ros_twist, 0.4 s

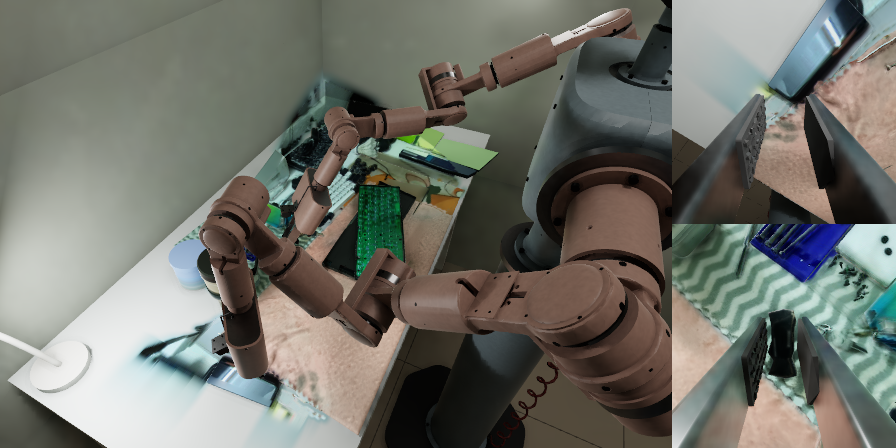R 587 45 39, 37 29 -88, 59 -81 -2, 21. L 427 414 127, 0 1 -100, 67 -74 0, 26. Camera 137 677 822, 32 -65 -69, -90 -44 0

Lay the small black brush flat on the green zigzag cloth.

right_twist: {linear: {x: -0.002, y: 0.013, z: -0.004}, angular: {x: -0.01, y: -0.02, z: 0.01}}
right_gripper: {position: 0.016}
left_twist: {linear: {x: 0.000, y: 0.000, z: 0.000}, angular: {x: 0.00, y: 0.00, z: 0.00}}
left_gripper: {position: 0.024}
